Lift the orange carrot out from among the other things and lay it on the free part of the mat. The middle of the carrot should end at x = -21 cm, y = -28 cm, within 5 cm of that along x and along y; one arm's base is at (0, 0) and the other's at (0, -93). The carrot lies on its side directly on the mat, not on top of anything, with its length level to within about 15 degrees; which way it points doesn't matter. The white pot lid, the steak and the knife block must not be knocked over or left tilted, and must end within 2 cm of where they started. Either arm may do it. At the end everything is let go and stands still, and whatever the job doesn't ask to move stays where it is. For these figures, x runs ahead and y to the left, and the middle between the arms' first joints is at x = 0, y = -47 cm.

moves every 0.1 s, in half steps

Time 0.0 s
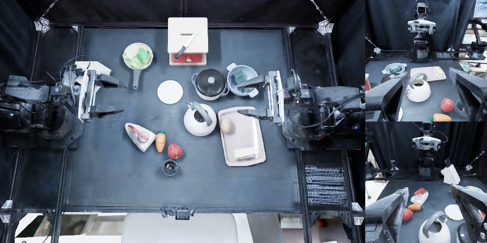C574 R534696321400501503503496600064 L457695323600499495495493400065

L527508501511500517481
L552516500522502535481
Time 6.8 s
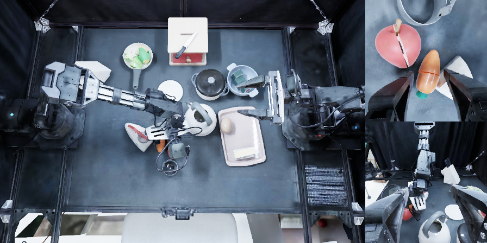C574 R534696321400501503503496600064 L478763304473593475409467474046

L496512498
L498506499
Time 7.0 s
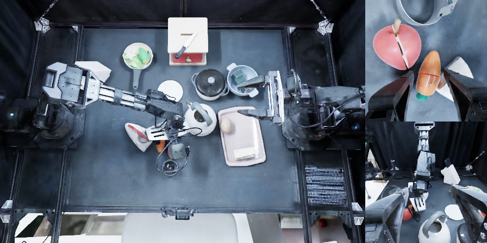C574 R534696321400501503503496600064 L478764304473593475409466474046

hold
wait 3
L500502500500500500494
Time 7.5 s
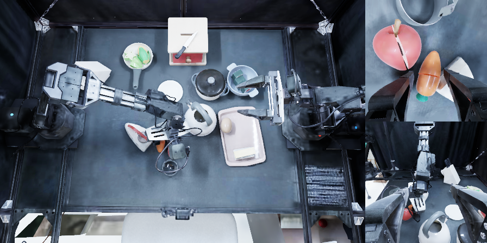C574 R534696321400501503503496600064 L478764304472593475410466474045

L500504500500500500494
L500504500500500500460
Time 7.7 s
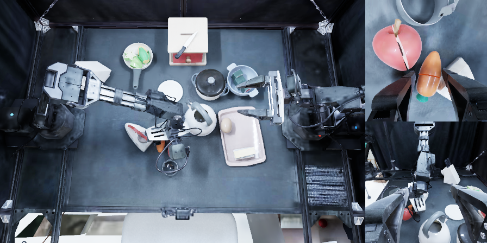C574 R534696321400501503503496600064 L478764304472593475410466474038

L500504500500500500460
L500502500500500500466
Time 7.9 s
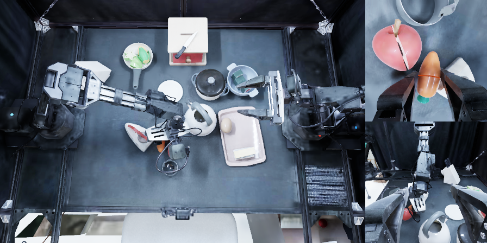C574 R534696321400501503503496600064 L478764304472593475410466474033

L498502499500500500467
L500502500500500500467
L500502500500500500468
L502486501
L502468501
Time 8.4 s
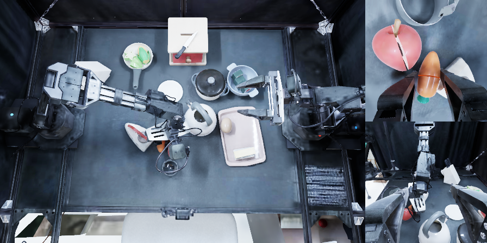C574 R534696321400501503503496600064 L478764304472593475410465474033

L504440502
L512410504
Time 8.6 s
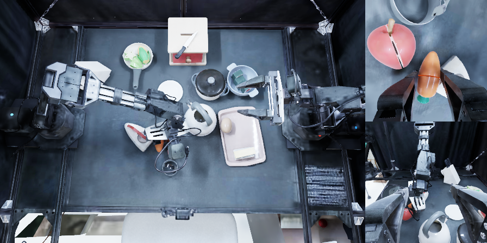C574 R534696321400501503503496600064 L477761304470592475410464475033

L520396506501498494490
L520396506501498494490
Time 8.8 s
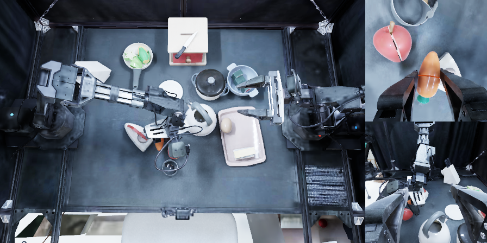C574 R534696321400501503503496600064 L478754304470592475410464475033

L516424504501498494490
L512454507501498494490
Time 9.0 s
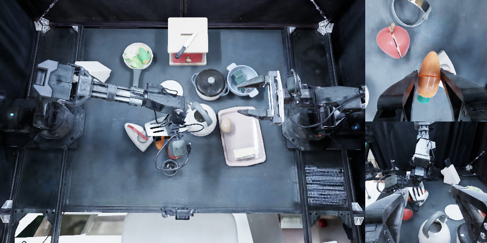C574 R534696321400501503503496600064 L478749304470592475410464475033

L511472506501498494490
L511476506501498494490
